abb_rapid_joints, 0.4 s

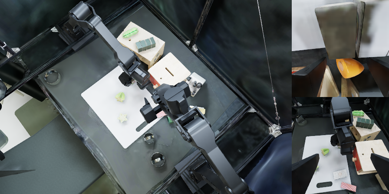R joints -1 69 74 -45 0 -1, 42 -127 302, 9 77 -64, 99 -11 1, 86. L joints 3 124 87 -48 -18 106, 114 61 17, 31 -5 -95, 11 99 -1, 65. Camera -137 -273 1061, 18 20 -96, 76 -65 0
T_ROB_R: MoveAbsJ [-0.6,68.6,74.0,-44.9,0.2,-0.8], vmax, fine, tool0;
T_ROB_R: g_MoveTo 85.9;
T_ROB_L: MoveAbsJ [3.3,123.8,87.4,-48.2,-17.5,105.7], vmax, fine, tool0;
T_ROB_L: g_MoveTo 65.3;

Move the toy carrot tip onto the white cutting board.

T_ROB_L: MoveAbsJ [1.8,123.1,84.4,-44.0,-22.7,107.4], vmax, fine, tool0;
T_ROB_L: g_MoveTo 65.6;
